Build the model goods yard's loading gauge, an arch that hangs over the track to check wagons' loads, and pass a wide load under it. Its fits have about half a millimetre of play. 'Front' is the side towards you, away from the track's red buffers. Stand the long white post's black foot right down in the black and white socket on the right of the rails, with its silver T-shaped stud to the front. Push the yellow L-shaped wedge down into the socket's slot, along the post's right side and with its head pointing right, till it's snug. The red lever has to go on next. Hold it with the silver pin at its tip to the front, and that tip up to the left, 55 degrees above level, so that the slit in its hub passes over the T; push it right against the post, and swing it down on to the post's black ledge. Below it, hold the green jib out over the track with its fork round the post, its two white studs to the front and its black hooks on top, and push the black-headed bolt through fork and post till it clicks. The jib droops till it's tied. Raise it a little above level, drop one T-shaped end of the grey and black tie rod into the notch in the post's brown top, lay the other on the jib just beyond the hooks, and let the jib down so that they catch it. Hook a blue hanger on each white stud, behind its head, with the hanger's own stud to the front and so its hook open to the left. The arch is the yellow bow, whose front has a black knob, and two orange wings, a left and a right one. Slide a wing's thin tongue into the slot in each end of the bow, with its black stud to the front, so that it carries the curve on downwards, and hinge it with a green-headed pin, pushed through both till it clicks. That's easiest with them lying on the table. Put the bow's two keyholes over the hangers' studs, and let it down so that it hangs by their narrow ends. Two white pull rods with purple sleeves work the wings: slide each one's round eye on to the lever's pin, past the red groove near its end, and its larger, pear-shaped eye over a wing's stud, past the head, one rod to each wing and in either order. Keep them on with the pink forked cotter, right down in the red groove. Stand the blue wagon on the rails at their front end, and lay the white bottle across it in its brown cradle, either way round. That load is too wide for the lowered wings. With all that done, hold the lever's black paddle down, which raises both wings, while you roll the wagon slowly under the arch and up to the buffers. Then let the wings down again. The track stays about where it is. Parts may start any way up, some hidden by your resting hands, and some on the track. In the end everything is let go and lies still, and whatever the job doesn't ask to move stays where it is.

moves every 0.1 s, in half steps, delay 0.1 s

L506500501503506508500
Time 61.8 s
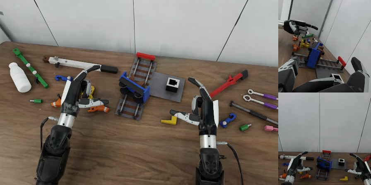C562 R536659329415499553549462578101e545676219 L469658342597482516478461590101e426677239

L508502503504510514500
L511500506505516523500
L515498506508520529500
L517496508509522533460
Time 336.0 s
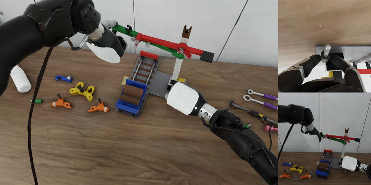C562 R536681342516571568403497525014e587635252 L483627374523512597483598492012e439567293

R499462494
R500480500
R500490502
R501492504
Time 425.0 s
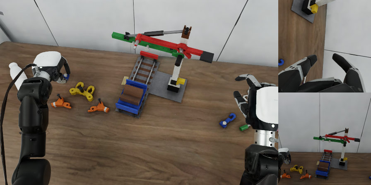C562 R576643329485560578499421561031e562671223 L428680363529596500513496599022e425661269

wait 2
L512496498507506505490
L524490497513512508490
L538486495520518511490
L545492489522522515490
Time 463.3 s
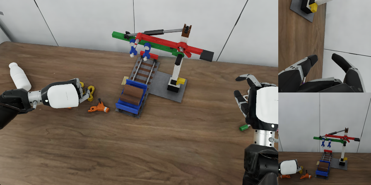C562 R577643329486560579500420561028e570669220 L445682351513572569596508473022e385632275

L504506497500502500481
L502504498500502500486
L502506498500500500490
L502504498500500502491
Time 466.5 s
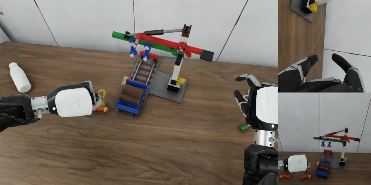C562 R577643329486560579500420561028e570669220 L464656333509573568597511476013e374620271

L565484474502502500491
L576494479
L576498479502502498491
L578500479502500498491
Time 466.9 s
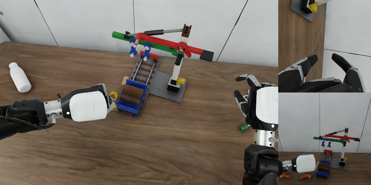C562 R577643329486560579500420561028e570669220 L476654328508572569597512477013e380620276

L580504482
L582504482
L584500480502500498491
L584498480
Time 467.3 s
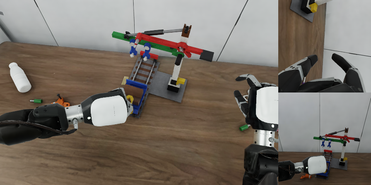C562 R577643329486560579500420561028e570669220 L487655326506572569597512479013e388625281

L583496476503500495491
L583492474503498495491
L583492472
L581490472501500496491
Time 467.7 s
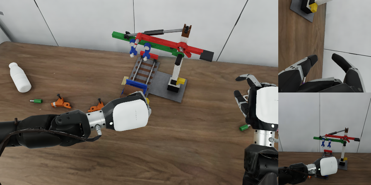C562 R577643329486560579500420561028e570669220 L501655323503572569598512483013e400630285

L581488472503498493491
L581488472503496493491
L577490471
L580500478499498496491
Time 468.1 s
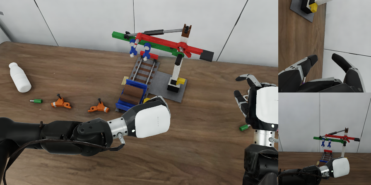C562 R577643329486560579500420561028e570669220 L514654319503571570598510486013e414634288

L579512491501494496491
L564514495501496496491
L555532500499496496491
L550546513500494498491
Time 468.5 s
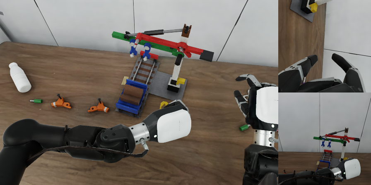C562 R577643329486560579500420561028e570669220 L527655317502570571599508489013e427638288

L547556517498494498491
L548558513498496498491
L547556515497494496491
L543552516499494496491e550538469
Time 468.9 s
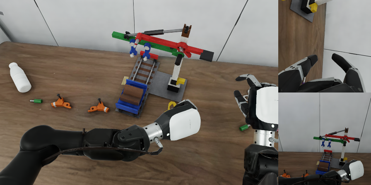C562 R577643329486560579500420561028e570669220 L536665322500571570600507493013e437643285

L529534508e533530475
L523532503
L519530505498498498491
L519528505
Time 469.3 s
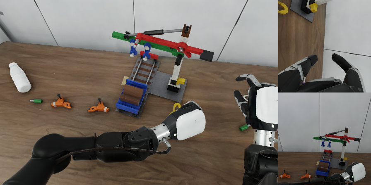C562 R577643329486560579500420561028e570669220 L540672324499571570600506495013e442647281

L517524504
L514518502502498498491e519522479
L510510499e513520480
L507514495
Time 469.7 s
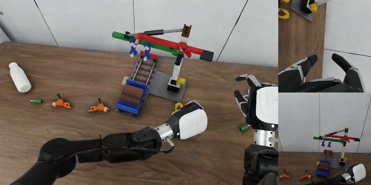C562 R577643329486560579500420561028e570669220 L542675326499571570600505497013e445649279

L507516495
L506516497
L506516497
L506512497
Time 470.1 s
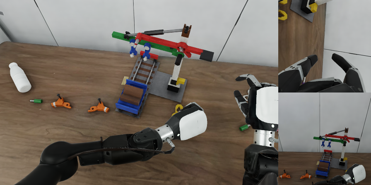C562 R577643329486560579500420561028e570669220 L542678326499572570600505497013e446651277

L506506497e506514487
L505502495e506512487
L505502493
L505502495
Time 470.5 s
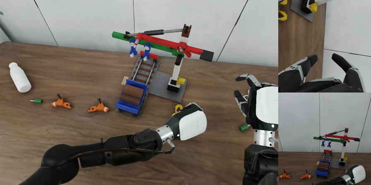C562 R577643329486560579500420561028e570669220 L542679326499572570600505497013e446652276

L505500495
L507500495
L506500497
hold
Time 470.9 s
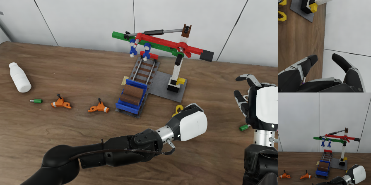C562 R577643329486560579500420561028e570669220 L543679325499571570600505496013e447653276

hold
hold
L500506500498500502491
L502512502494500503491
L500514500494500503491
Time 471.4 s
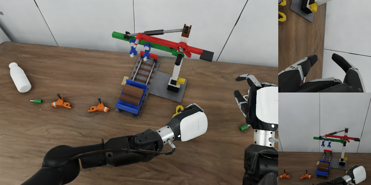C562 R577643329486560579500420561028e570669220 L543680325499572570600506496013e447653276

L500514500
L500512498
L500510498
L502508498
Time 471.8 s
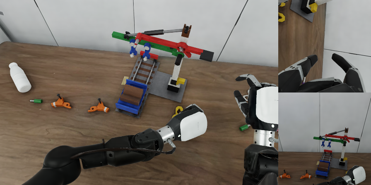C562 R577643329486560579500420561028e570669220 L543682325498573569600507496013e448653275

L502506500
hold
hold
hold
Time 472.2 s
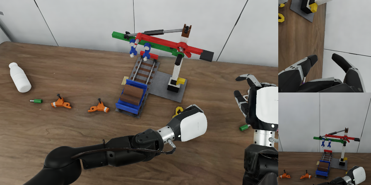C562 R577643329486560579500420561028e570669220 L544682325498573568600507496013e448653275

hold
L500500500498500500526
L500498500500500500526
L500498500500500500517
L500496500500500500506
L501490496
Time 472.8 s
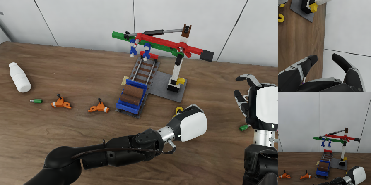C562 R577643329486560579500420561028e570669220 L544683325498573568600506496029e448653275

L501486490
L501474480
L502468473
L502466471
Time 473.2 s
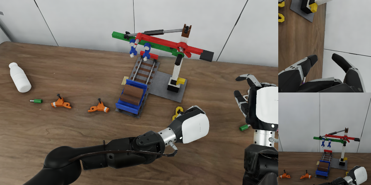C562 R577643329486560579500420561028e570669220 L544679322498573568600506496029e448653275

L500468472
L497480482
L499492494
L496500503
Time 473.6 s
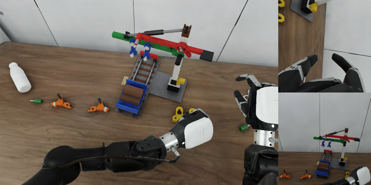C562 R577643329486560579500420561028e570669220 L545674318499573568600505496029e447653275

L494502503
L494500503
L494502503
hold
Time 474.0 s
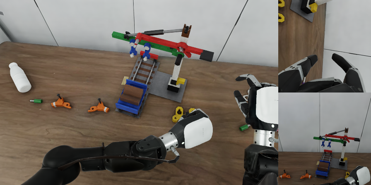C562 R577643329486560579500420561028e570669220 L544675318499573568600505496029e447653275

hold
hold
L477490505494498503500
L453480511489496506500
L434468520489494506500
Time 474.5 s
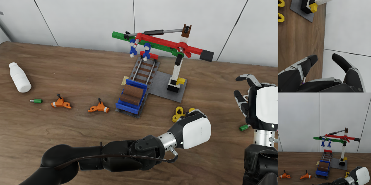C562 R577643329486560579500420561028e570669220 L542675317497576565600508496029e445652277

L429462524489492506500
L436464521491494505500
L436464521490494503491
L432468520488494504491
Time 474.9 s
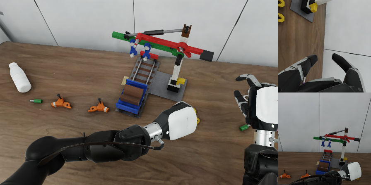C562 R577643329486560579500420561028e570669220 L528670321490582556599513499029e434648282

L430470522488492504500
L429474524488492502500e443460524
L427478525488492502500e439456523
L425478529490490503500
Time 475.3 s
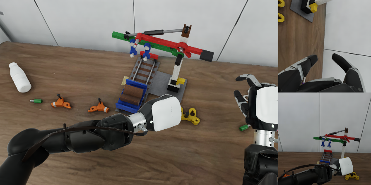C562 R577643329486560579500420561028e570669220 L516667323487587547599515501026e425643285

L425484527488488502500
L427486525488490500500
L425490523488490500500
L423492523488488500500e433466500
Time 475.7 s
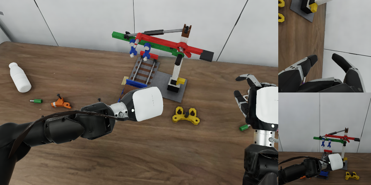C562 R577643329486560579500420561028e570669220 L502665326483591537598517505026e414638286

L421492524488488498500e433462498
L421492526490488497500
L423492525492488497500
L423492523489486495500
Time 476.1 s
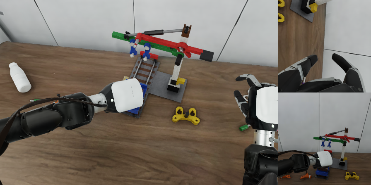C562 R577643329486560579500420561028e570669220 L487664330481595527598517510026e402632285

L422496521489488495500
L420498522489488494500e439468481
L418500522489486494500e438466479
L415500526491484495500
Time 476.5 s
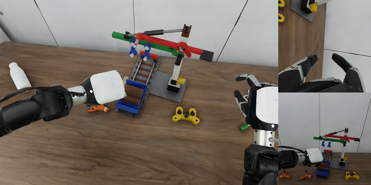C562 R577643329486560579500420561029e570669220 L474663332484597517598513515026e392628282

L419500524491484493500
L418500522491484493500
L418504520491486493500
L418508520493486491500e453472470
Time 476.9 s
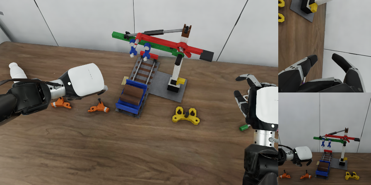C562 R577643329486560579500420561029e570669220 L458663336488599509597509523026e381623276

L418514520493484491500e455472468
L416516520493484493500
L418520520495484491500
L420526518494484489500
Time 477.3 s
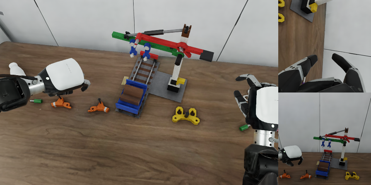C562 R577643329486560579500420561029e570669220 L446664339495600504595504530026e374619272

L421528515495484491500e472486474
L449520509495490495500e482480486
L457522508498492498500
L463520511499494494500
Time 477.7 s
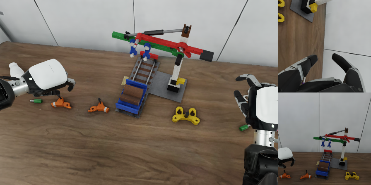C562 R577643329486560579500420561029e570669220 L434668342500600501593500537026e370618267

L465522509499494494500
L463524507497492496500
L472520504498494498500e496486499
L482518503e499482504
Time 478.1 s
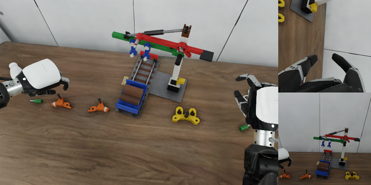C562 R577643329486560579500420561029e570669220 L429671343505600500592496540026e369618266

L484518504
L489512508502496500500
L491512507
L493514505
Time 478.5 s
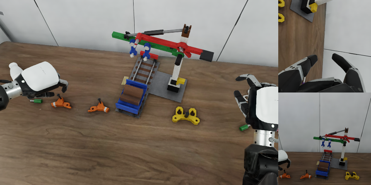C562 R577643329486560579500420561029e570669220 L427674343505600500591495541026e369616266

L490518503500498498500e503492508
L494514503e503490508
L494510503
L499498506
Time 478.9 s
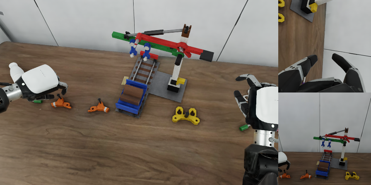C562 R577643329486560579500420561029e570669220 L426677343505600498591496541026e369616267

L501496506
L501498504
L501498504
hold
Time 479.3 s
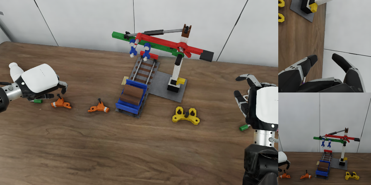C562 R577643329486560579500420561029e570669220 L426677343505600499591496541026e369616267

hold
hold
L498512500
L498522500
L496532499
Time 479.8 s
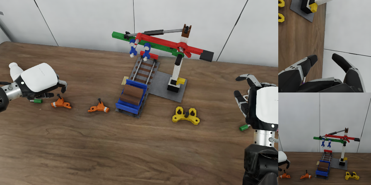C562 R577643329486560579500420561029e570669220 L426677344506600500591494542026e369616267

L497540496
L497540494e509504509
L499534494e510500511
L499526496
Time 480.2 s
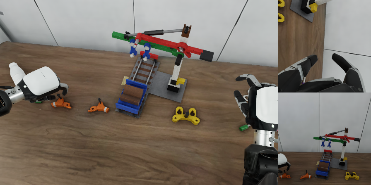C562 R577643329486560579500420561029e570669220 L424684343506600499591495542026e370618268

L505512503
L503506504500500500488
L500502502500500502488
L500500500500500502485
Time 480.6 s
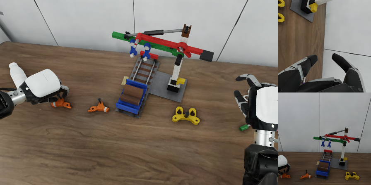C562 R577643329486560579500420561029e570669220 L425685344506600499591495542015e371618269

L502500500500500500489
Le503484508
Le503482510
hold
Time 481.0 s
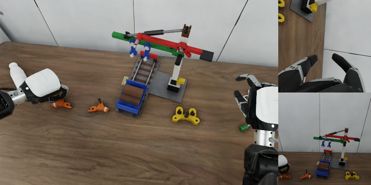C562 R577643329486560579500420561029e570669220 L425685344506600500590494543004e371618269

hold
L499494496
L497484496
L497468494
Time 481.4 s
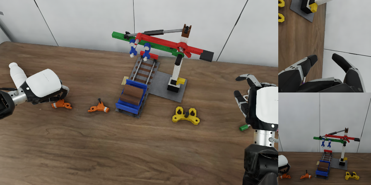C562 R577643329486560579500420561029e570669220 L426685343506600499591495542004e371616269

L495454493
L497450490
L497448490
L497466494e492466497
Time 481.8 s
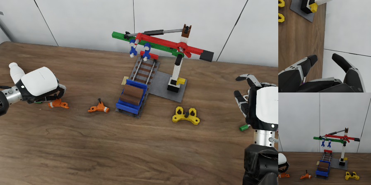C562 R577643329486560579500420561029e570669220 L425678341505600499591496542004e368611268

L498484500e498478502
hold
hold
hold
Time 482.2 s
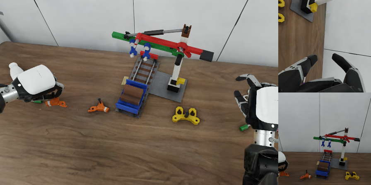C562 R577643329486560579500420561029e570669220 L424675341505600499591496542004e367608267

hold
hold
hold
hold
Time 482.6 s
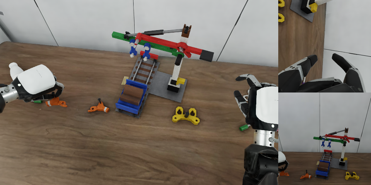C562 R577643329486560579500420561029e570669220 L425675341505600499591495542004e367608267

hold
L522502483500504502500
L541502464501508504500
L557504447499512504500
L558506443499514506500
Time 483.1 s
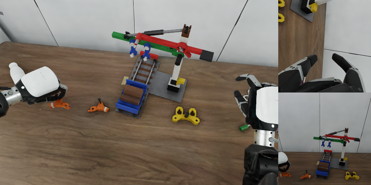C562 R577643329486560579500420561029e570669220 L430674337505600500591495540004e367608267

L551504448501514506500
L553502448501512504500
L557502447501512504500
L559502447501512504500
